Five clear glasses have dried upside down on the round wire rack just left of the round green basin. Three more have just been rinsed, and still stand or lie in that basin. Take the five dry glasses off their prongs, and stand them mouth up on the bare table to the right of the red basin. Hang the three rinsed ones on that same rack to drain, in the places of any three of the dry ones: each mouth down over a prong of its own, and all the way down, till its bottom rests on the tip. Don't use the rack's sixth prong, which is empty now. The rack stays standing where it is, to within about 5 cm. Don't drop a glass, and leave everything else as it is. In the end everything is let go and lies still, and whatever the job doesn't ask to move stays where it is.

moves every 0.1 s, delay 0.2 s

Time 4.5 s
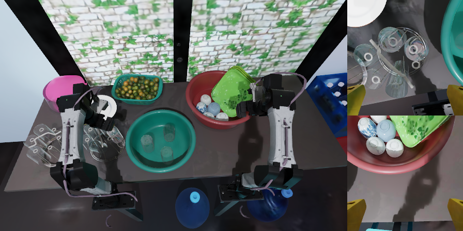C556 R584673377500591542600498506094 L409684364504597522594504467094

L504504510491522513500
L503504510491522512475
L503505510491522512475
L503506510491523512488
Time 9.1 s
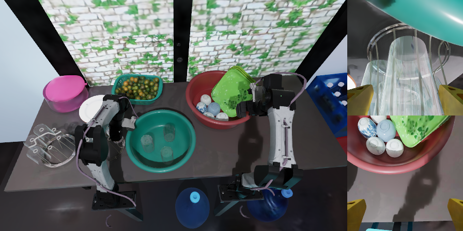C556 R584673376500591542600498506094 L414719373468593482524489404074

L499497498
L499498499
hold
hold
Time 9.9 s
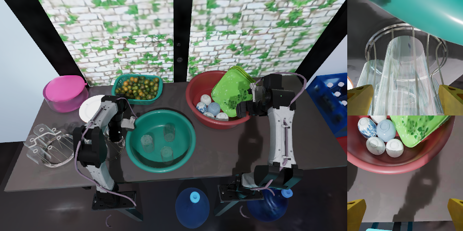C556 R584673377500591542600498506094 L414719372472594483525490404064

R472512511495507518500 L499499500500500501460
R466512512495510522500 L499492502501500500460
R463512513495513525500 L499486503502501500490
R462511513495514526500 L499476504504500500490
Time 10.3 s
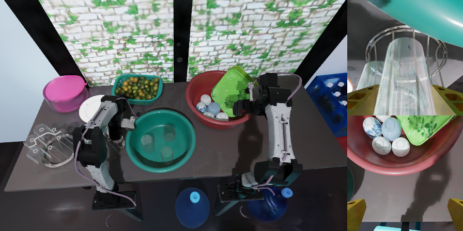C556 R579676379493592538600507502094 L414719372472595483525490404055

R461510512494515527500 L499466504506500499490
R461510512493515527500 L498455504509500499490
R460509512492515527500 L498450503510500498490
R461509511491515527500 L499449501511501498490
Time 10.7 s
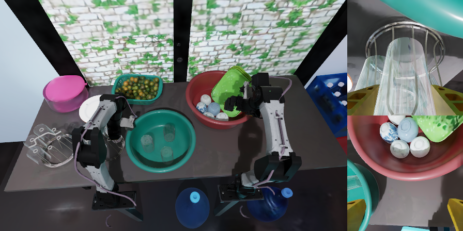C556 R570680383477590537595529489094 L413714371472595483526490404055

R461508511491514527500 L499450500512501497490
R461508511490514528500 L499451497512501497490
R461508510489514528500 L499451495513501496490
R460508509488514528500 L505451496515501496490
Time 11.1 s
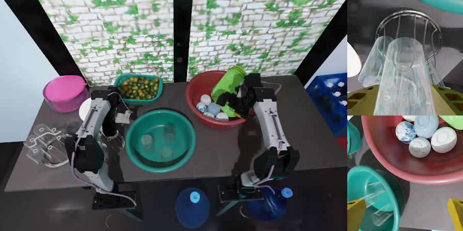C556 R559684388461584536583550475094 L412701369473596490526498404055

R461508509488513527500 L511452497516502495490
R461508508487512527500 L520454501518503493490
R462509508486512527500 L526457503518503491490
R462509507486512528500 L536463506516503486490
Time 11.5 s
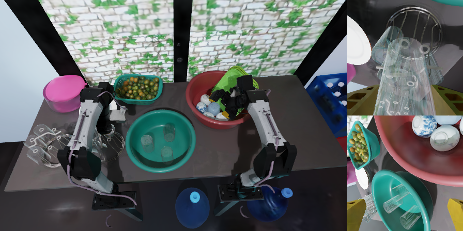C556 R549687393445575538564566462094 L412687366476597503526510404055

R462509507485512528500 L541469508514503483490
R463509505484511528500 L546481513510503480490
R463509505483510527500 L550489517506503478490
R466508505484510526500 L552493519503503476490
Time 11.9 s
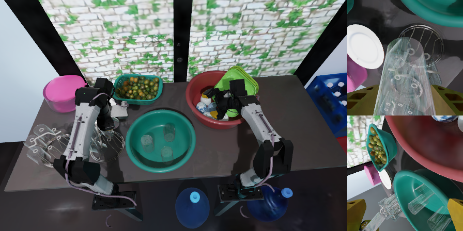C556 R538690398432561541540578451094 L420678367486598517524520405055

R469506506484511526500 L554497522501503475490
R476505504485509522500 L554501523498503475490
R481506502486507517500 L555502522497503475490
R488506499489504511500 L555501522497503476490
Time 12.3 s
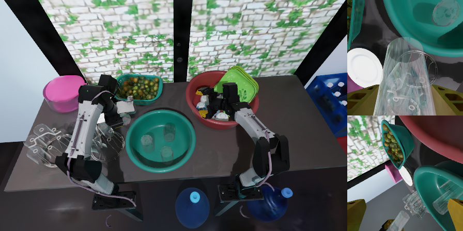C556 R527692402423545545515581443094 L432678371506598519526517405055

R492504497492502507500 L556501520496503475490
R495503497495501504500 L556501520495503475490
R495502497497500502500 L556502520494503475490
R496502497 L556502519493503475490
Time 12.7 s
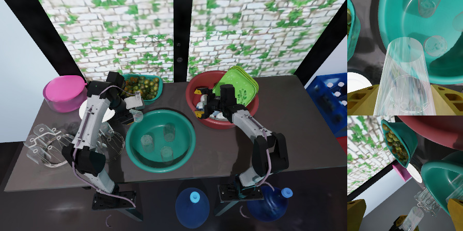C556 R525693403421541546503577436094 L444681376526596514526507404055

R496501498 L556502518493503475490
R497501498 L556501518492503475490
R498501499 L556500518492503475490
L556500518492503475490
